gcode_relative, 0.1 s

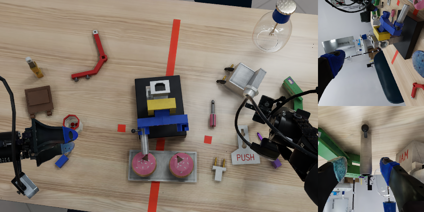R 371 -275 48, 52 -13 -84, 26 97 1, 43. L 209 164 186, 29 -92 -27, -2 27 -96, 91. Camera 60 -25 895, 32 4 -95, 12 -99 0

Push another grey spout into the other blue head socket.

T1 G91 G1 X0.0 Y0.0 Z0.0 A0.0 B0.0 C0.0 S42.9
T2 G91 G1 X-1.0 Y-0.2 Z-1.3 A0.0 B0.4 C0.1 S90.9
